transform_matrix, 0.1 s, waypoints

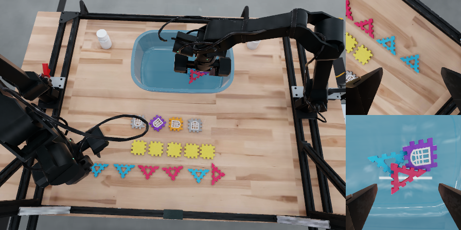R 103 -76 51, 16 6 -99, -2 -100 -6, 79. L -247 247 148, -19 -16 -97, -61 79 -1, 79. Camera -308 5 778, 32 1 -95, 4 -100 1
right matrix: 0.987 -0.021 0.160 0.103 -0.031 -0.998 0.059 -0.076 0.159 -0.063 -0.985 0.051; gripper: 0.079
left matrix: -0.767 -0.613 -0.190 -0.247 -0.592 0.790 -0.161 0.247 0.249 -0.011 -0.969 0.148; gripper: 0.079

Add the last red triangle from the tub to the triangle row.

right matrix: 0.982 -0.045 0.184 0.116 -0.056 -0.997 0.053 -0.080 0.181 -0.063 -0.981 0.042; gripper: 0.080
left matrix: -0.767 -0.613 -0.189 -0.247 -0.591 0.790 -0.164 0.247 0.250 -0.015 -0.968 0.148; gripper: 0.080
